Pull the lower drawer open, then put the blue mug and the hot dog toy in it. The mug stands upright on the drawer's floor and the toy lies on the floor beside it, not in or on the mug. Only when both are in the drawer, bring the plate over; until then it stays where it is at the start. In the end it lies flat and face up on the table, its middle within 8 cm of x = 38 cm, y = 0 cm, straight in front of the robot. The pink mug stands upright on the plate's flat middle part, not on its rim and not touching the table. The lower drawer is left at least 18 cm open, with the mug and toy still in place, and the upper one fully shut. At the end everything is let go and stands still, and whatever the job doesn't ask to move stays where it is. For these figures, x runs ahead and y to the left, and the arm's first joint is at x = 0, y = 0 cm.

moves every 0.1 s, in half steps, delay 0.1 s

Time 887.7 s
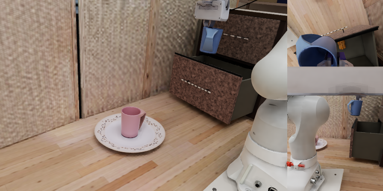C524 R569533502499600492470508595009e597454392

R610496486501486492492
R593498484502488493492
R590514484502488493492
R586530482502484493492
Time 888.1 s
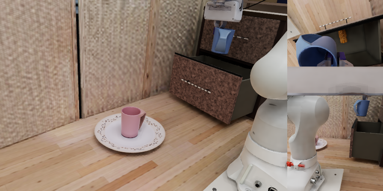C524 R582533504500600492464508593009e599454391

R588544485502482493492
R572566488504482492492
R555584489504484492492
R536594491504484492492
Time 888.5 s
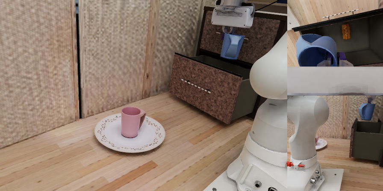C524 R592539503500600492456507590009e600454391

R525602493502484490492
R519604495502484490492
R516604497501484492492
R515604496501486492492
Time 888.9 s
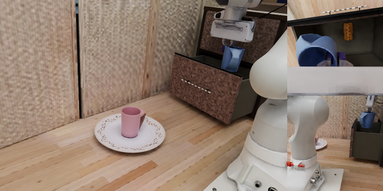C524 R594551502500600493451506587009e599454393

R513604497499486493492
R510602497501488494492
R506602498500490497492
R503604497502492499492
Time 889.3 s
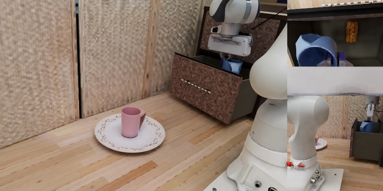C524 R596565502504600493445508583009e596455400

R502602496502492499492
R502572496
R502564496
R500554497
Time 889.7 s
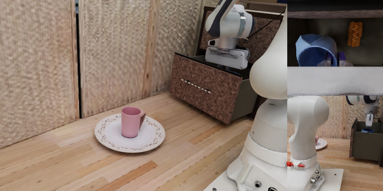C524 R596581502505600493441509581009e591458409

R497552497
R498546494
R498542494
R498536494
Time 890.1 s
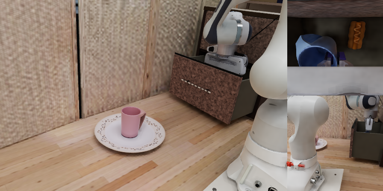C524 R597587502505600493441509580009e589459414

R498532494
R498522494
R498520494
R499520493
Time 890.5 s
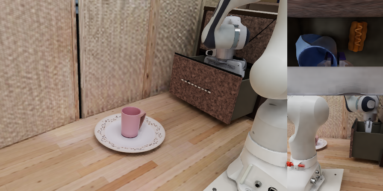C524 R596591502505600493441509580009e587461417

R501522494
R501524494
R502520493
R502514493
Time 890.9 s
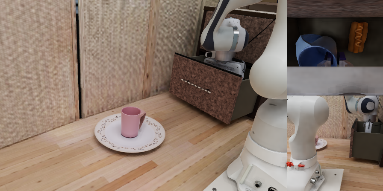C524 R596594502505600493441509580009e586462418

R502508493
R501504494
R501502494
R499502493
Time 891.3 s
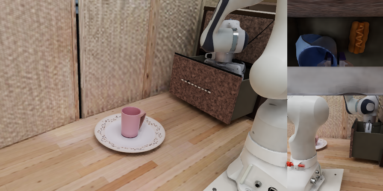C524 R596595502505600493441509580009e586462419

R499502493
R498500494
R497498497
R499496498
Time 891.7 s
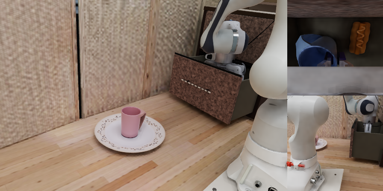C524 R596596502505600493441508580009e586462419

R499496498
R499496498
R499496498
R499496498
R499496498
R499496498
R499496498
R499496498500500500526
R499498498498500501526
R500498497498500501519
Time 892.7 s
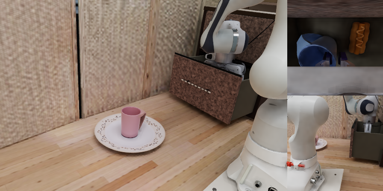C524 R596595502505600494441508580023e586462419

hold
hold
hold
hold
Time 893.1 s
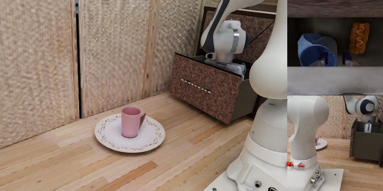C524 R596595502505600494441508580033e586462418

R499470498
R497438500
R496392498
R497356500
R499334496503502495500
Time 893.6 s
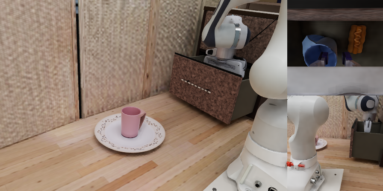C524 R595588501502600492440507580033e589459413

R498326494503506495500
R489332486504508492500
R481340482504508492500
R457386476502508490540
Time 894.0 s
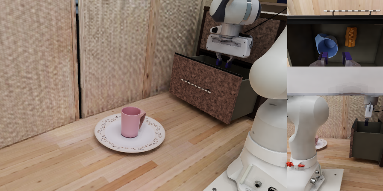C524 R593563499500600493441505580033e598455397

R439430469501508489540
R430464464503508487532
R450492476501506486513
R452512472501506486500
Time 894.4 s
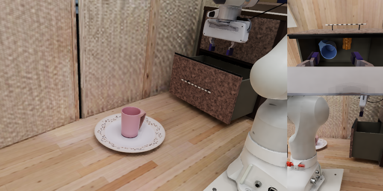C524 R585550494498600494442504581075e602454386

R452526469501506489500
R440532464503506487500
R450526473504506489500
R445528473508506491500
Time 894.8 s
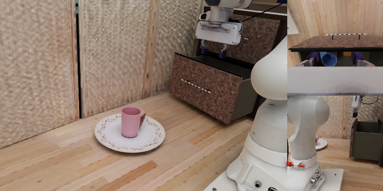C524 R574553488500600492443507582079e602454384

R442528473507506492500
R432532467508508494500
R443526474508506494500
R439526472507508497500
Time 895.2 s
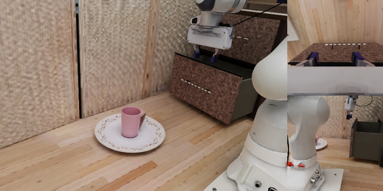C524 R567557483501600492444507582079e601454384

R435528470507508497500
R425530465506508498500
R436526472506508498500
R430528471504508499500
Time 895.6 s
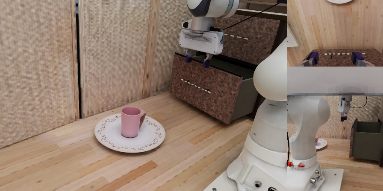C524 R556561477503600494444507583079e600454383

R428530471506508501500
R418534466506510501500
R430530474504508499500
R427534474503508500500
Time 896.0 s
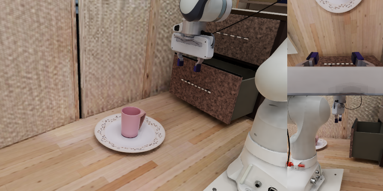C524 R548564472503600495445506583079e599453383

R425538474503508500500
R415544471503510500500
R427542480502510499500
R423544478502508499500
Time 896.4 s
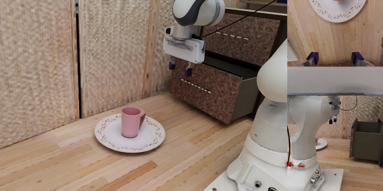C524 R539567466502600496446505584079e598453383

R419546476502508499500
R409548471502508499500
R424542476502508499500
R421544476502508499500
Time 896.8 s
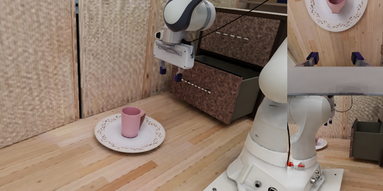C524 R530571461502600496447504585079e594453386

R419544476502510499500
R408548472500510500500
R418542479500508500500
R413544478500508500500
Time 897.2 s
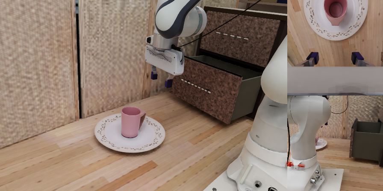C524 R520576455502600497448504586079e589454388

R408544479502508499500
R401546472502508499500
R413542478502508499500
R410546475500508500500
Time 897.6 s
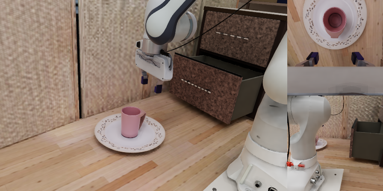C524 R510580449502600497449503586079e584454391

R407548475500508500500
R398550469500508500500
R411544476500508500500
R409548473500508500500
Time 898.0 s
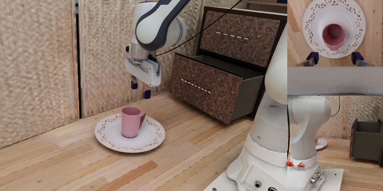C524 R501583444501600498450503587079e577456394

R406550470500508500500
R398552467500508500500
R413548472502506499500
R411550472502506499500
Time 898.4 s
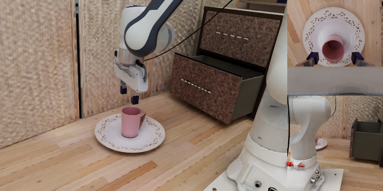C524 R492587440501600497451503587079e572458397

R408552472502506499500
R401556467503508497500
R415552474503506497500
R412554471504506499500
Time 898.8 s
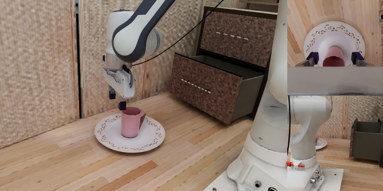C524 R481591433500600496453504588079e564461399

R411556472506504498500
R402558468506504498500
R416554476506504498500
R413558472506504498500
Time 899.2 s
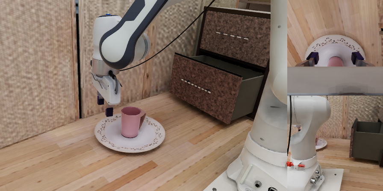C524 R472594429500600496455504589079e557464400

R412560474506504498500
R404562467509504498500
R417558474509504498500
R418564471507504497500
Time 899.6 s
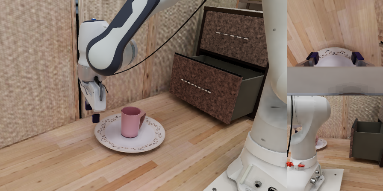C524 R462598424500600496456504590079e550469401

R416570473506504498500
R412576471507504497500
R426570478507504497500
R463584496507504497500
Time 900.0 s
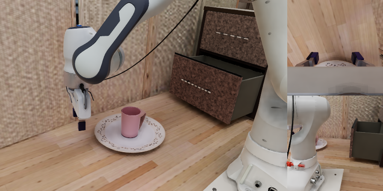C524 R451603417499600496457503590079e542475401

R497590513507504497500
R519590526509504498500
R524584527509502498500
R528572521509502498500
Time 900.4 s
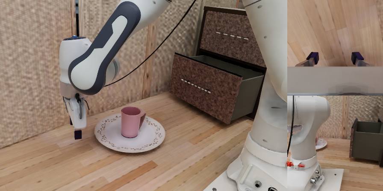C524 R450611418500600496458504591079e537480402

R527560517509500498500
R525548515507500499500
R523542515507500499500
R521540514507498499500
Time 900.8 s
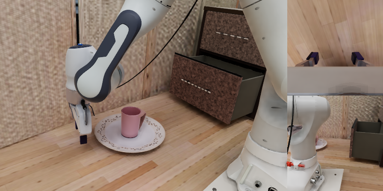C524 R453616419500600497459503591079e536481403

R520540512506498498500
R519538511506498498500
R519538511504498499500
R516536510506498501500
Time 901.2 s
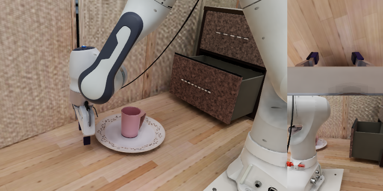C524 R456618421500600497460503591079e536481404

R512534508506496501500
R509532505506496501500
R505530503506496498500
R504528502506496498500
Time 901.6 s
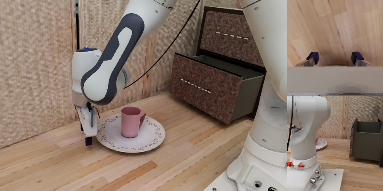C524 R457619422500600497460503592079e536481405

R503528503506496498500
R503528503506496498500
R503526503
R501522502
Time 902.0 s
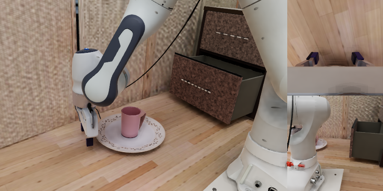C524 R458620422500600498458502591079e536481405

R497514500
R494504499
R492498499
R492494499
